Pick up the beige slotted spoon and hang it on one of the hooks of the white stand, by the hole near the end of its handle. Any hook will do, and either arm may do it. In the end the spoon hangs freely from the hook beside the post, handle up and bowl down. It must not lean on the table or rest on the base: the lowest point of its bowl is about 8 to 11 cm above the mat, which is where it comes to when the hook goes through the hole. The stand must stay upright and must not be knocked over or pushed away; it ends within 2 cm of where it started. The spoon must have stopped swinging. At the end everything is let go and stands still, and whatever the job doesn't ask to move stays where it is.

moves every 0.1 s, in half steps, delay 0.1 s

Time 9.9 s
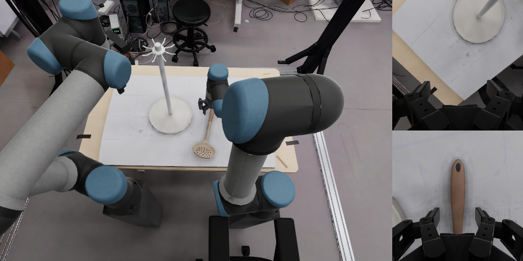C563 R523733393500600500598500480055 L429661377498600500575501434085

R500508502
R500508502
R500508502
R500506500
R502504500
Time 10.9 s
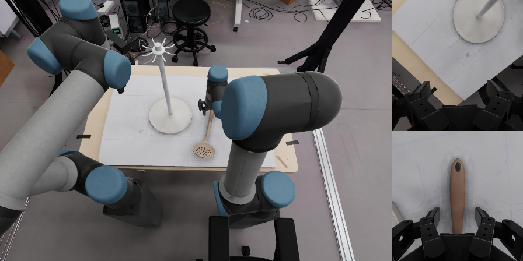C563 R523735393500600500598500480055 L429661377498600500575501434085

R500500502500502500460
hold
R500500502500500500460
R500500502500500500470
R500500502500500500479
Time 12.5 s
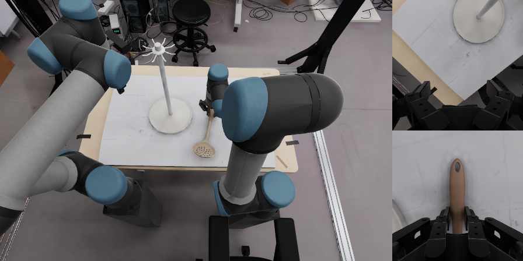C563 R523733393500600499598500479021 L429661377498600500575501434085

R498450502502466500490
R496450502502450500490
R496450502500440500490
R494450502500434500490
R494448502500432500490
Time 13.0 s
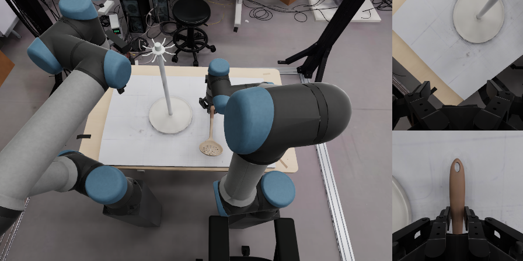C563 R523726393500600500600500500021 L429661377498600500575501434085

R492448505500430500490
R490448505500430500490
R490450505502430500490
R488450505502430500490
R486450505502428500490
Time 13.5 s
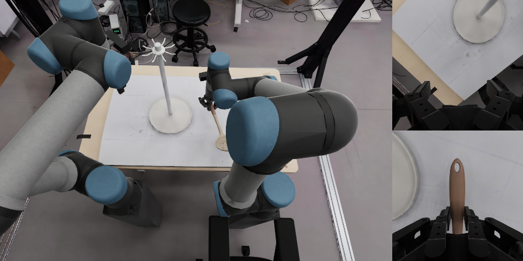C563 R522719394500600500593500536021 L429661377498600500575501434085

R486450507500428500490
R484450507500428500490
R484450507500430500490
R482452507500430500490
R482452507500430500490
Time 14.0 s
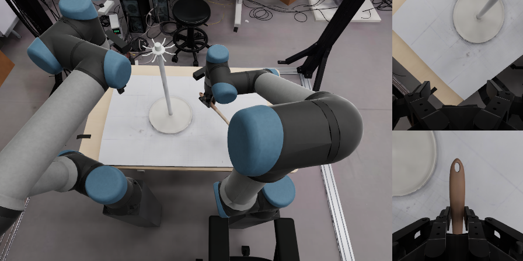C563 R520712395500600500574500567021 L429661377498600500575501434085

R481452509502430500490
R479452509502428500490
R479454509502428500490
R477454512500428500490
R482464507500446500490
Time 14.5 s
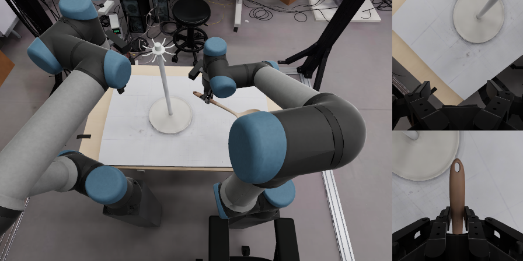C563 R517705396500600500545500589021 L429661377498600500575501434085

R486474505500464500490
R492484503500480500490
R494490500502490500490
R496492500
R498494500
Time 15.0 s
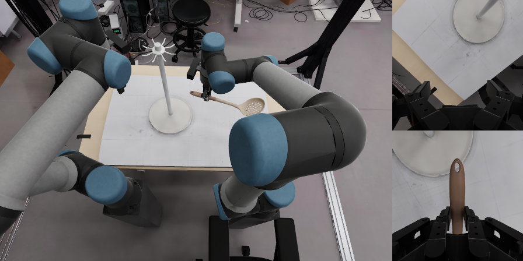C563 R516703397500600500531500595021 L429661377498600500575501434085

R498496500
hold
hold
hold
hold
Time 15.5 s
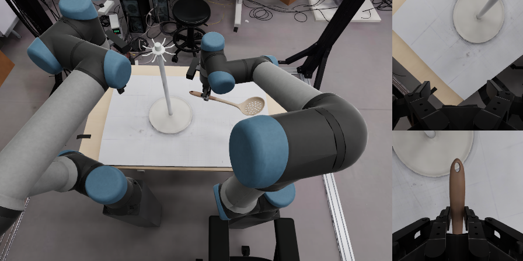C563 R515702397500600501530499595021 L429661377498600500575501434085

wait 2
R500502498498498500490
R500504494494494502490
R495506490488490505490
R493508484481482509490
R489510479475476514490
R484510471467468520490
R480506465462462525490
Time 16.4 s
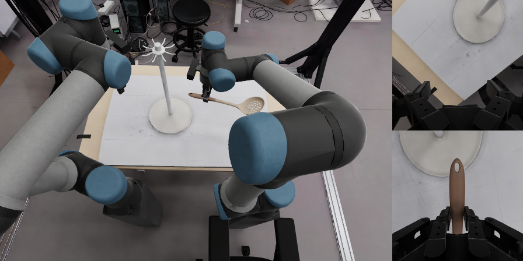C563 R514703394497600492522508597021 L429661377498600500575501434085

R475502460458458533490
R471494458454454539490
R467486454453454547490
R463474454454454555490
R459462457454456563490
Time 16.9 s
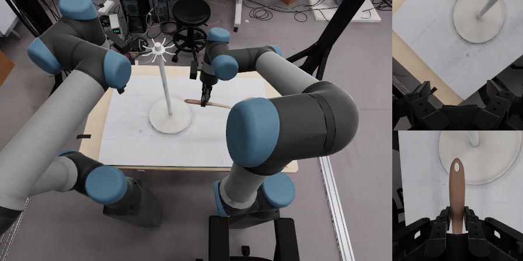C563 R510703388483593467496532595021 L429661377498600500575501434085

R457450463457460571490
R456438471459464579490
R455426479463470585490
R453414491468478588490
R454406505474486590490
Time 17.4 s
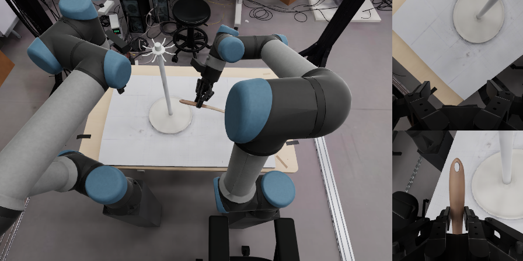C563 R503694382460572443462544582021 L429661377498600500575501434085

R455398519478494590490
R460394533484502587490
R465394546490510585490
R470396558493516581490
R474400568497522576490
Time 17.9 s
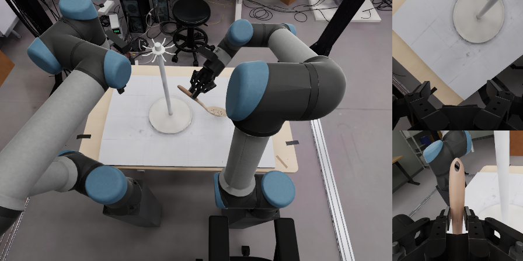C563 R497679385435541436443529577021 L429661377498600500575501434085

R481406575500526568490
R485412581504530562490
R491422583506530554490
R495432580507530546490
R501444574506528538490
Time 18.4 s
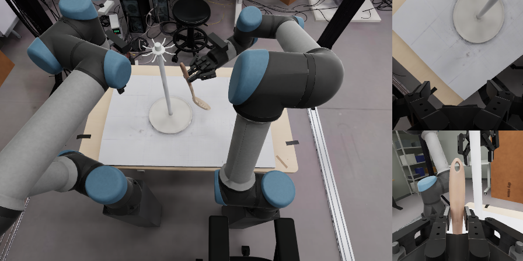C563 R494666396417516447448510585021 L429661377498600500575501434085

R502454566506526530490
R504466554506522524490
R505476542503516516490
R504484528503512510490
R503492518500506506490
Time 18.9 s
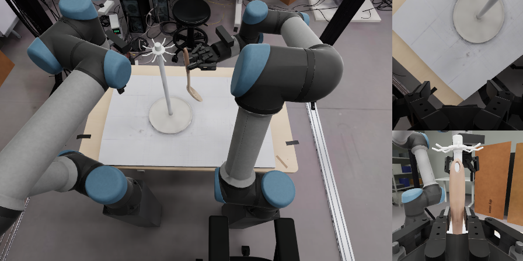C563 R494660404410506457457501590021 L429661377498600500575501434085

R503496512
R503498508
R502500506
R500500506
R500500504
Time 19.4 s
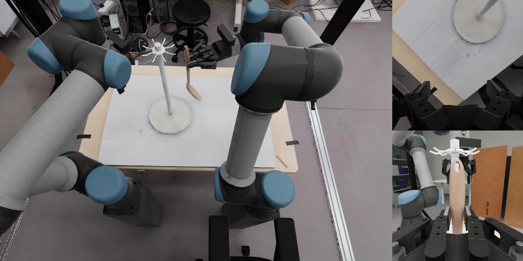C563 R494659405410505458458500591021 L429661377498600500575501434085

hold
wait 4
R496490496
R491478493498502502490
R487468491
R485458487498502504490
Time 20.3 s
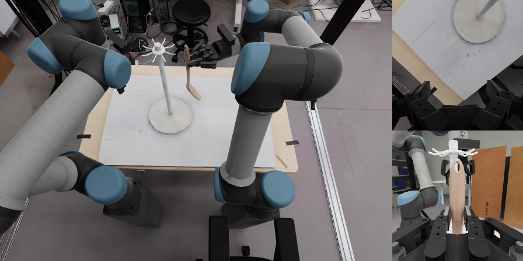C563 R494658405409504458458501591021 L429661377498600500575501434085

R483454485498500504490
R485460487
R485470489
R487478489500500502490
R487484491
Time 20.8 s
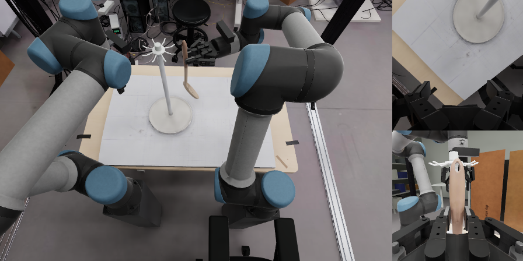C563 R492653404409502459459501591021 L429661377498600500575501434085

R487488491
R489490491500500502490
R489492491
R489492491
R489492491
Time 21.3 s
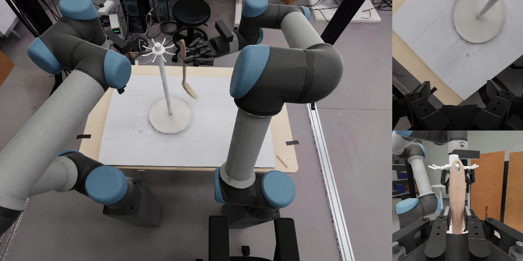C563 R491652403409501459459501591021 L429661377498600500575501434085

R489494491
R491494491
R491494491
R491494491
R491494491498498502490
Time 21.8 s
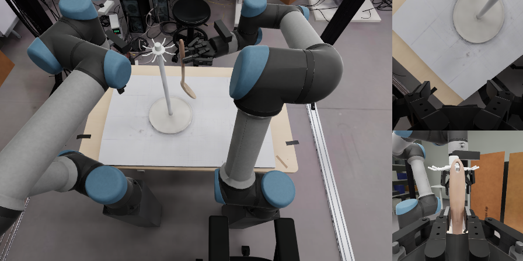C563 R490651402409501459459501591021 L429661377498600500575501434085

R491494491
R491494491
R492496495
R494498496
R496498496
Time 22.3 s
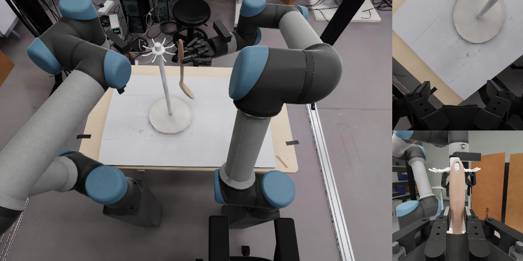C563 R489651402409500459459501591021 L429661377498600500575501434085

R496498496
R496500498
R498500498
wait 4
R496500496
R489500493
R489500493
R485500491
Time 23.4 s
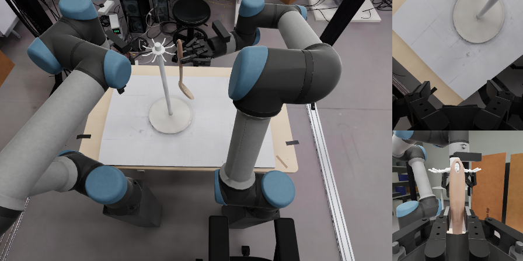C563 R488651401409500458458501591021 L429661377498600500575501434085

R485500491
R485500491
R487500491
R487500491
R487502491
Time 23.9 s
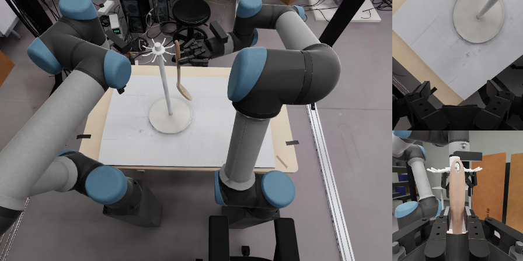C563 R486651400409500458458501591021 L429661377498600500575501434085

R489502493
R489502493
R489502493
R491502493
R492502495
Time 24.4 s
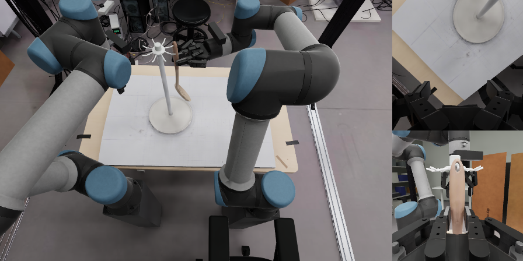C563 R484651399409500458458501591021 L429661377498600500575501434085

R494502494
R494502494
R494502494
R494502494
R494502494
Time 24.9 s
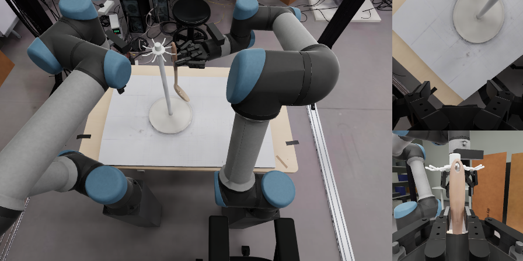C563 R483651399409500458458501591021 L429661377498600500575501434085

R494502494
R494502494
R496504494
R496504496
R498504496
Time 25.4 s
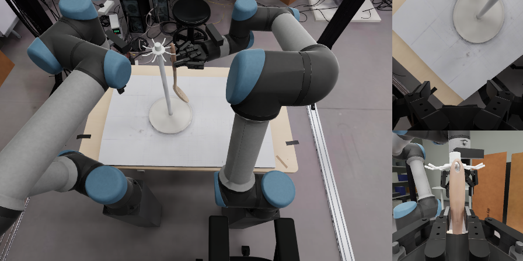C563 R482652398409500458458501591021 L429661377498600500575501434085

R498502496
hold
hold
R500502498502502500539
R500500498502502500539
R500500500500500500539
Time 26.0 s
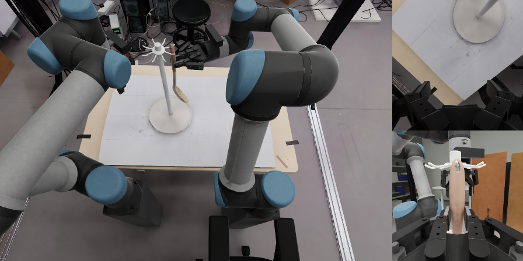C563 R482652398409500458458501591021 L429661377498600500575501434085

R500500500500500500539
R500500500500500500535
R500500500500500500520
R500500500500500500505
hold
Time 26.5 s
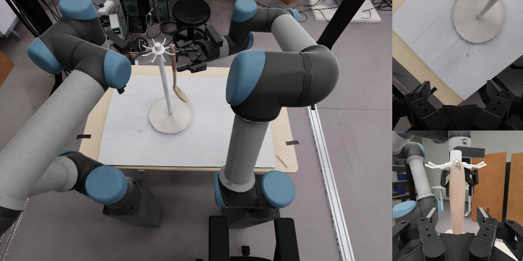C563 R482652398409500459459501591060 L429661377498600500575501434085

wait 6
R510494505
R521488509
R529482514
R535480516
R535478518
R535480518
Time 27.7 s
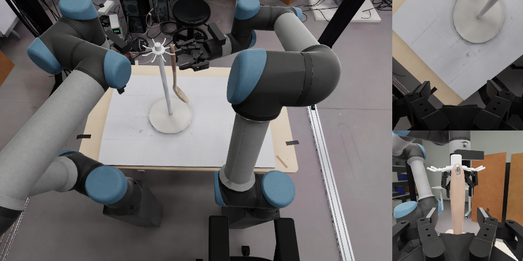C563 R485650399409500459459501591060 L429661377498600500575501434085

R531482516
R531480516
R533478516
R535476518
R537474520
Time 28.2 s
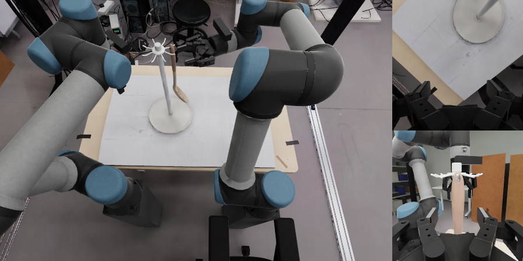C563 R490647401409500459459501591060 L429661377498600500575501434085

R537472520
R537472520
R529478516
R521486511
R513492507
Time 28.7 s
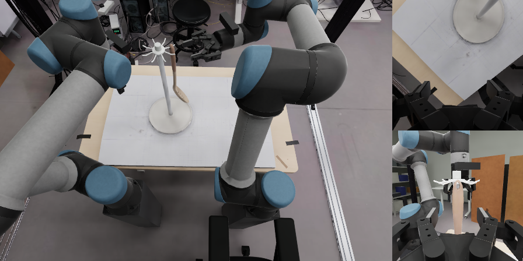C563 R495643403409500459459500591060 L429661377498600500575501434085

R508496505
R504498504
R504500504
hold
hold
hold
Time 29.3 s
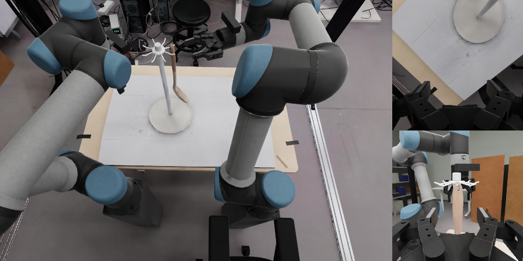C563 R496643404409500459459501591060 L429661377498600500575501434085

hold
hold
hold
hold
hold
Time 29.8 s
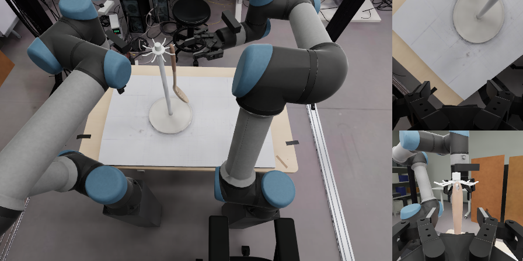C563 R496643404409500459459501591060 L429661377498600500575501434085

hold
hold
hold
hold
hold
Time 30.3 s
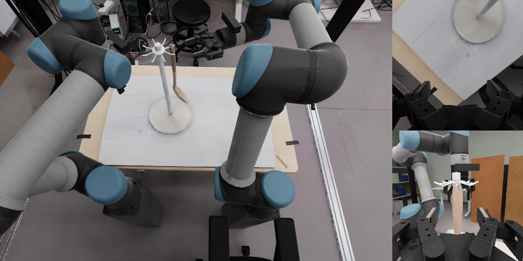C563 R496643404409500459459501591060 L429661377498600500575501434085

hold
hold
hold
hold
hold
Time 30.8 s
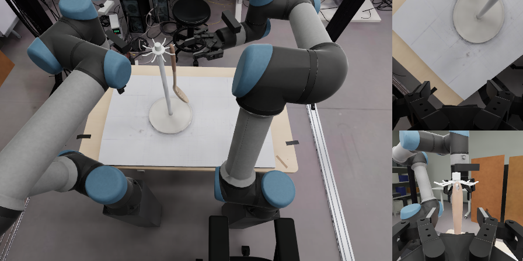C563 R496643404409500459459501591060 L429661377498600500575501434085

done
